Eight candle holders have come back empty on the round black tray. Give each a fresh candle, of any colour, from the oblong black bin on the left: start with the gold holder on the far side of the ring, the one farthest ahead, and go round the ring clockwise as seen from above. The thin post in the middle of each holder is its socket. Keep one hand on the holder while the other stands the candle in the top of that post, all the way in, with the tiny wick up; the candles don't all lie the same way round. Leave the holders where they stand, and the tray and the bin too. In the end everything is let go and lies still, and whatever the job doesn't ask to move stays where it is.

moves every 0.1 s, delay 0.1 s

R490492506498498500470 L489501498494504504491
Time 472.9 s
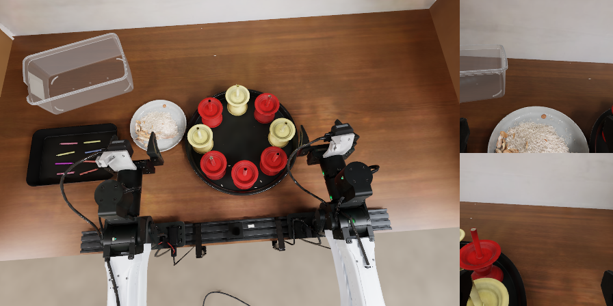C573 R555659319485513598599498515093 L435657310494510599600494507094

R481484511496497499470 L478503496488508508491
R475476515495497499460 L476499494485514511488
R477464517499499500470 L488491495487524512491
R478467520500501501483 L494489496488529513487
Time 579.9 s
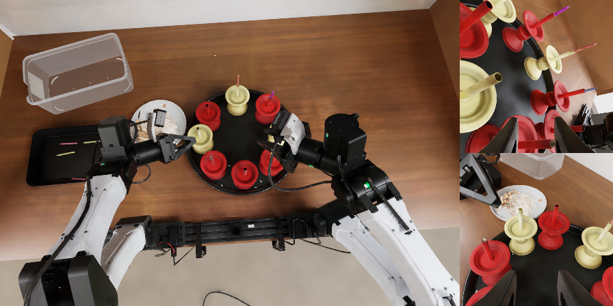C573 R513646304422542546549497587031 L470665311582537543552421468024

R489505483497522500500 L457499523488481506500
R496502481499523500500 L456502522487481507500
R505509484500523500500 L456503521487481507500
R511513489501523501500 L455504521486481507500
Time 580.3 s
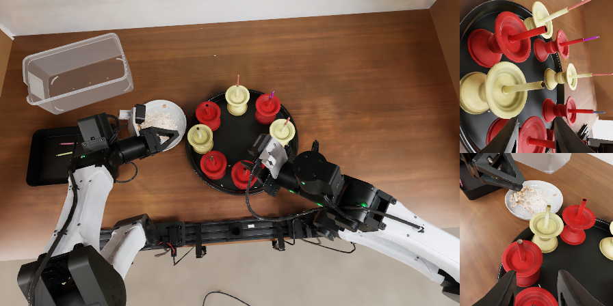C573 R505648291426545549555500583031 L458665314572548550558419494024

R514524499502522502500 L454505517485481506500
R515532504502519502500 L452505514484481506500
R514538506502516502500 L452505510483481506500
R511538503502512502500 L451505507483480506500
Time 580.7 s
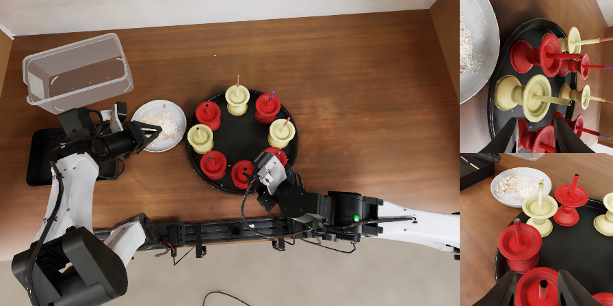C573 R508657288435546560567499574031 L446667317562559552559421519024

R509540501502510502500 L451506505483480506500
R508540501502508501500 L450507504482480506500
R507526502501506501500 L450507503482480506500
R505513502501505500500 L449507503482480506500
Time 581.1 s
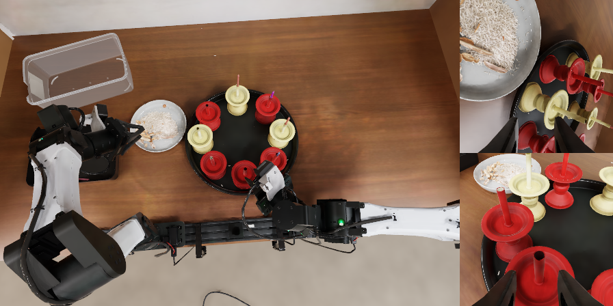C573 R510671287439545565573500568031 L433668317550570551554429544024

R502502501501503501500 L449507504481480506500
R501502501 L449508505480480506500
L449508505480480506500
L449508505480479506500
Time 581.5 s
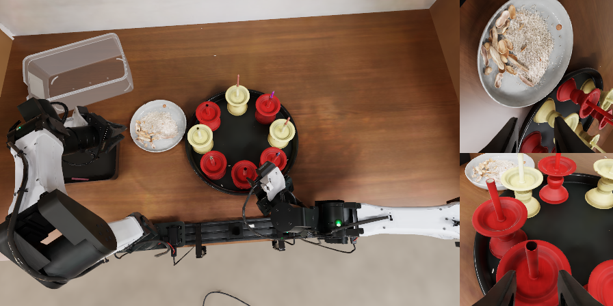C573 R511672288441544567575501566031 L421670317540580544546441566024

L448508505480479506500
L448509504479478506500
L449512503479478506500
L449515502478478506500
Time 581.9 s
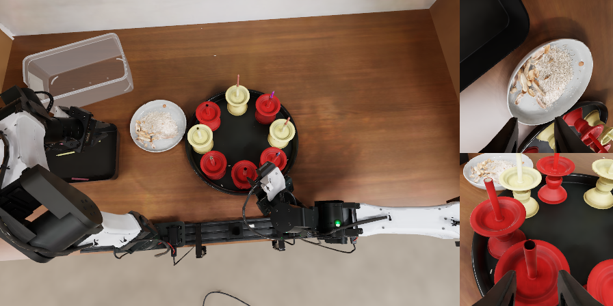C573 R511672288441544568576500565031 L408671320530589535533456583024

L451523501478478505500
L452529500479478506500
L464524497484483505500
L466524496485484505500
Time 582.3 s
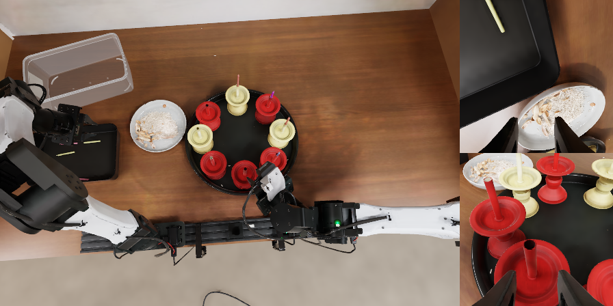C573 R511673288441544568576500565031 L397678321524595522517474595024

L466522498486485505500
L466524498485485504500
L473518496488489504500
L475515496490490504500
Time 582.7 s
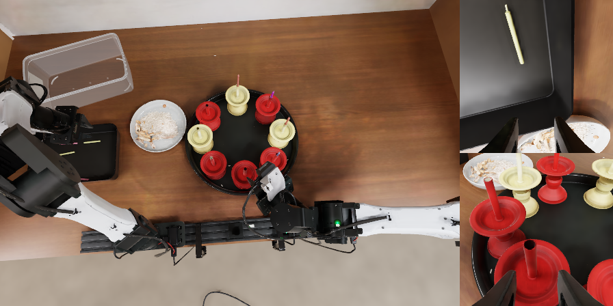C573 R511673288441544568576500565031 L390684322520597513506485599024

L476513496491491504500
L477514496491491503500
L479515495491492503500
L480513495492493503500
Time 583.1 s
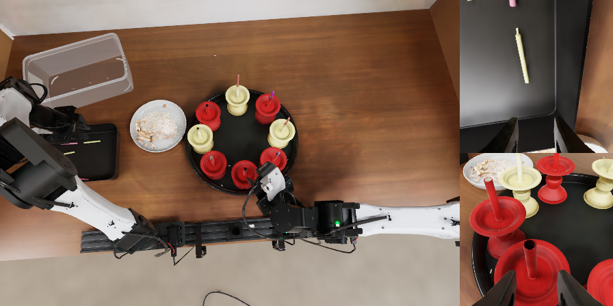C573 R511673288441544568576500565031 L387687322518598509499491600024

L481511495492494503500
L481511495492494503500
L481511495492494503500
L482511495493494503500
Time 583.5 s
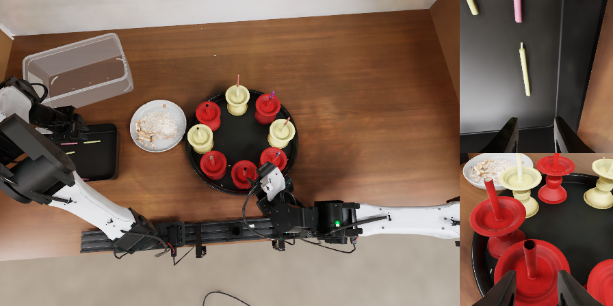C573 R511673288441544568576500565031 L385690322518598505495496600024

L485508494494495503500
L486506494495496503500
L487505495496497502500
L487505495496498502500
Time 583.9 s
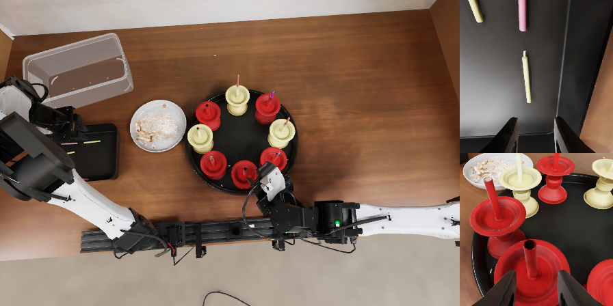C573 R511673288441544568576500565031 L384691322517598503493498600024

L488506495496498502500
L491505495496498502500
L495503496
L497501498
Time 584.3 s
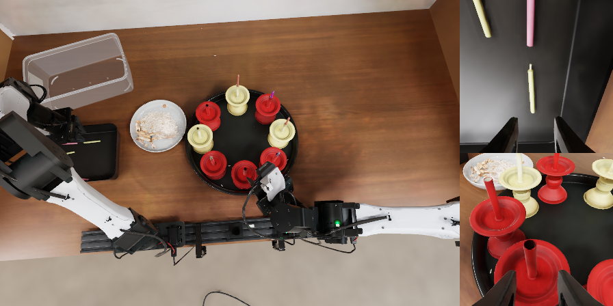C573 R511673288441544568576500565031 L381692321516599501491501600024

hold
hold
hold
hold
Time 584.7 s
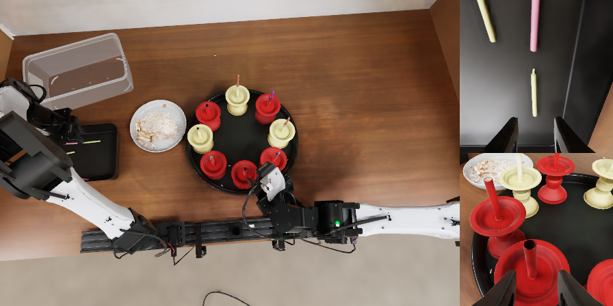C573 R511673288441544568576500565031 L381692321515599500491502600024

R495503504 L500508501
R492506507 L500515501
R492511508 L501519499
R495512507499499496500 L503519497
R495510505499498497500 L505518494499500498500
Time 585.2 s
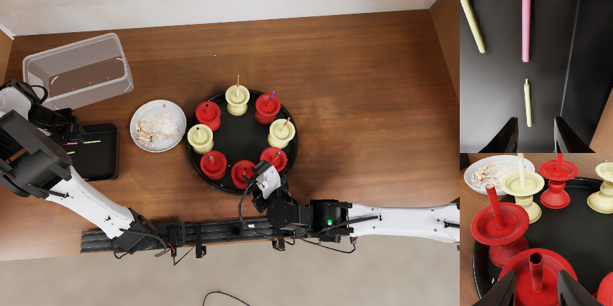C573 R508674290441542568576501565031 L379695322514599501491501600024

R496507504 L505517494
R496507504 L506516494
R496506504 L506515495
R496506504 L506515495
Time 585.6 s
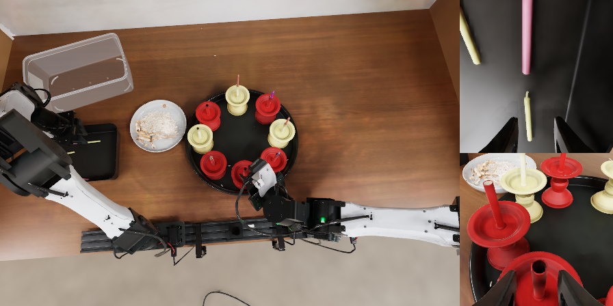C573 R506676291440543568575500566031 L379698322514599501490500600024

R497505504 L506514495
R499504503 L507511495
R501502502 L507509495
R501501501 L506507495
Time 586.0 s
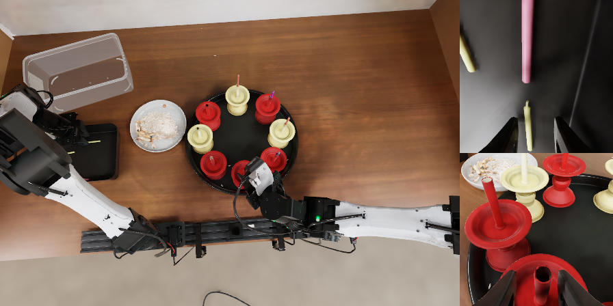C573 R505677292441544567575499566031 L379700322514599501490501600024

L506507495
L506507495
L506507495
L505504497
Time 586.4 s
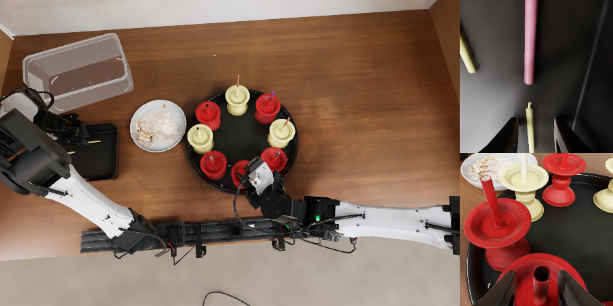C573 R505677292441544567575499566031 L380701321515599500490501600024

L503502499
L503502499
L503502499
R500501500500501499476 L503502499501500499476
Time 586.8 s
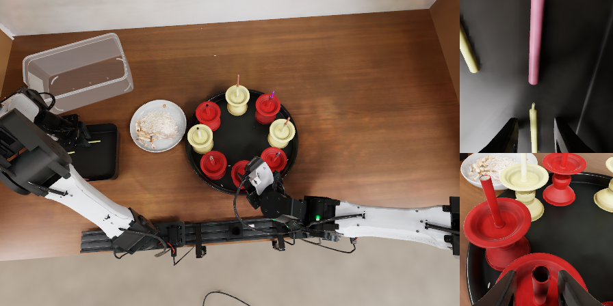C573 R505677292441545567575500567031 L380702321515599500490502600024

R500501500500501499476 L503502499501500499476
R500499500500501500490 L503502497499500499493
L502502498
L503502498
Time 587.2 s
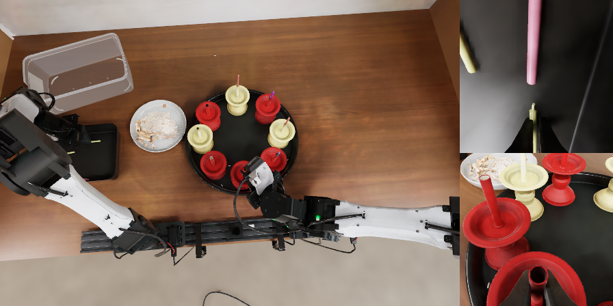C573 R505677292441545567575499566010 L380702321515599501490500600003

L502502498
R500498501 L502502498
L502502498
L502502498
L502502498
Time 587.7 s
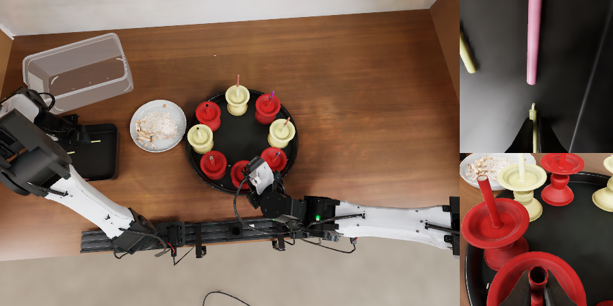C573 R506677292441544568575500566010 L380702321515599501490500600003

L503502498
L502502498
L502502498
L502502498
L502502499
L502502499
L502502498
L502502499
L502502499
L502502498
L504480498505505500498
L506459498510509500498
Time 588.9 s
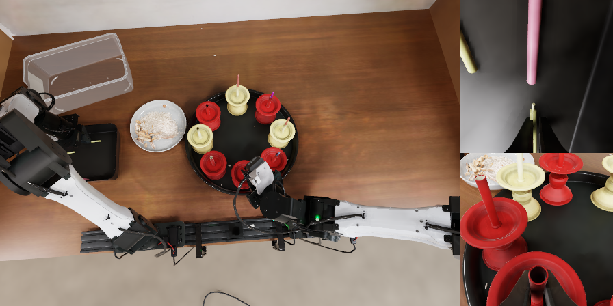C573 R506677292442545568576499565010 L380702321515599501490500600003

L510446498516514501498
L511436504522517504498
L517439504524520504498
L522445502524521503498
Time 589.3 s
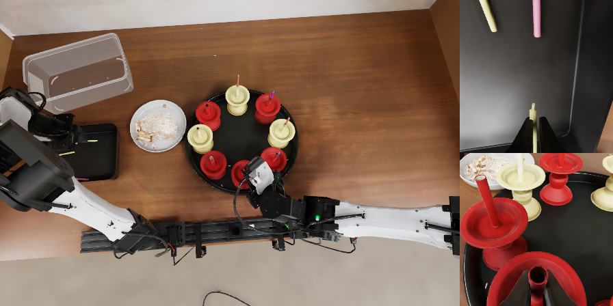C573 R506677292442545568576499565010 L384690318515598511501489599003

L524449501524522503498
L525449501524522503498
L526450502525522503498
L528451501525522503498
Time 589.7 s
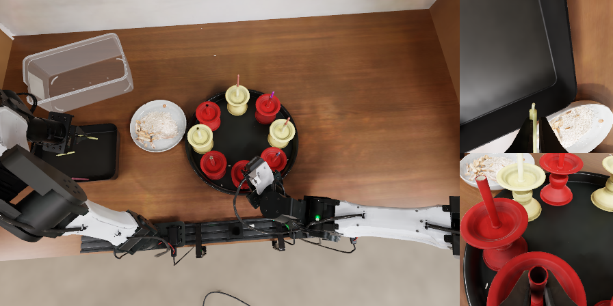C573 R506677292442545568576499565010 L391676317516595528520469593003

L534460499525522503498
L539466499525523503498
L544473499525522503498
L546476502526522503498
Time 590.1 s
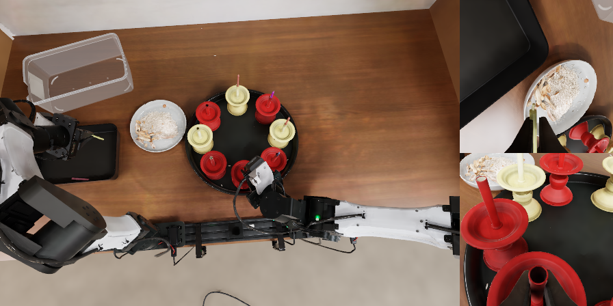C573 R506677292442545568576499565010 L402668314521588543537452580003

L534480503520517502498
L537480506520518502498
L541481508522519503498
L535482506518516502498
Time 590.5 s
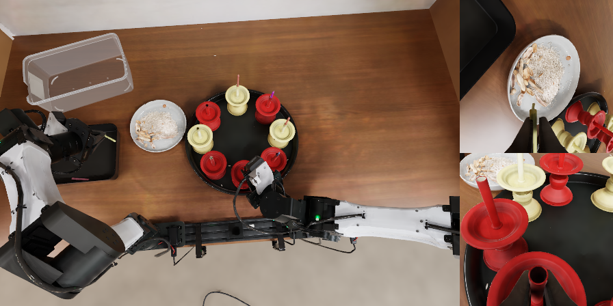C573 R506677292442545568576499565010 L412666314526580555549440563003

L536480508519516502498
L540481511521518502498
L535483508517515502498
L538481507517516501498
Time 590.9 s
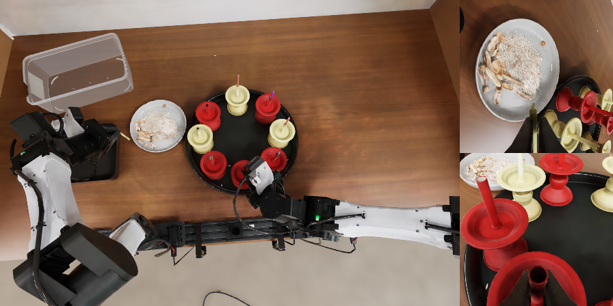C573 R506677292442545568576499565010 L422664316533571562559433546003

L541481508520517502498
L535483506516515501498
L537483502516515500498
L541483501519517500498
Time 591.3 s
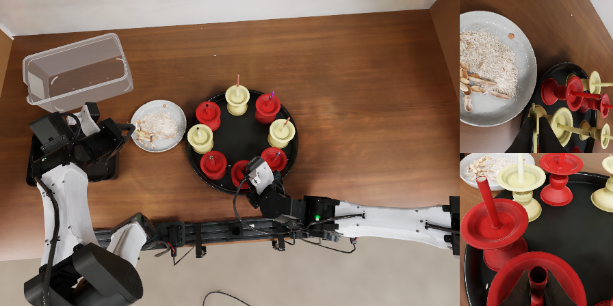C573 R506677292442545568576499565010 L432663318540563567566430527003

L535484499515514500498
L537483496515514499498
L541483496518516500498
L535484495514513499498
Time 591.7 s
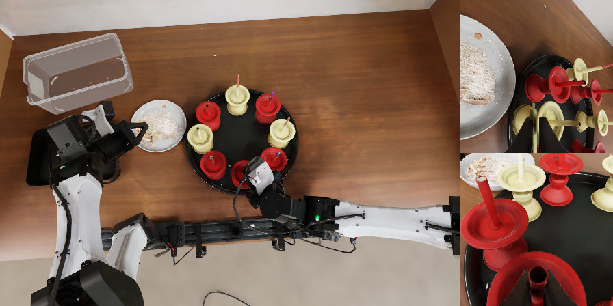C573 R506677292442545568576499565010 L442662319547553570570429507003

L537485493514514499498
L541484494517516499498
L534486493513514499498
L534487489513514499498
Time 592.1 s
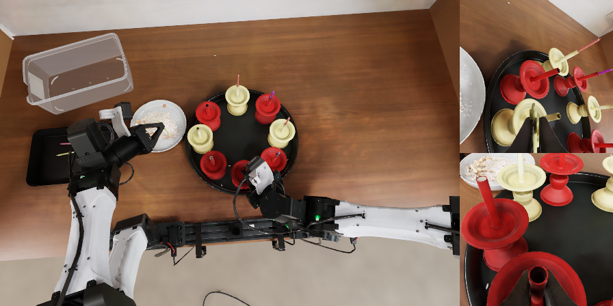C573 R506677292442545568576499565010 L452660318556544570571431486003

L539485487516516500498
L545484481519519500498
L545485478519519500498
L531488483513514500498
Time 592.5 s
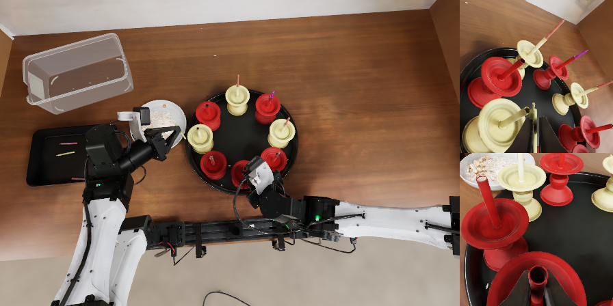C573 R506677292442545568576499565010 L464658315567533567568437463003

L530488483513513500498
L534486482517515501498
L527489484513512500498
L526491483514511501498
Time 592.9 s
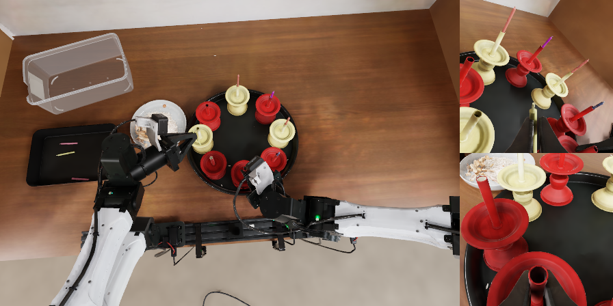C573 R506677292442545568576499565010 L475656310577524559561444444003

L529490480518513501498
L534490473521516502498
L533492470521516503498
L521492479516511502498
